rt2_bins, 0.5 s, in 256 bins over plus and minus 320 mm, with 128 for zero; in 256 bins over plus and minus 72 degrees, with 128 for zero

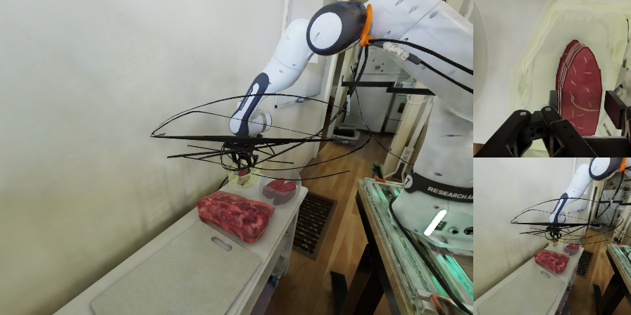R 592 -256 68, 0 0 -100, 100 -8 0, 53. Camera 322 562 523, 33 -85 -41, -93 -36 1

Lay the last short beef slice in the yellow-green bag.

0 128 128 159 128 128 128 1
